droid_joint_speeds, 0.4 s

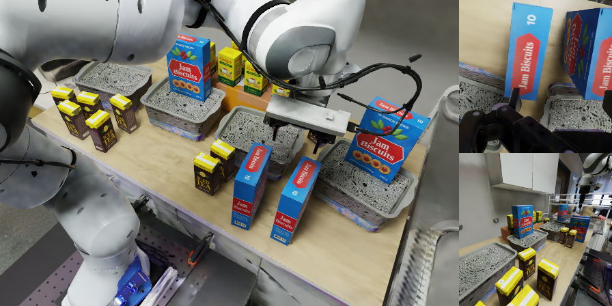R joints -14 -22 -22 -132 -7 111 -41, 351 -269 275, 1 4 -100, -17 99 3, 88. Camera -161 -398 790, 59 34 -73, 52 -85 2

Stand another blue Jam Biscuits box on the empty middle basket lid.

[-0.05, 0.06, -0.06, -0.03, -0.01, 0.09, 0.04, 0.00]
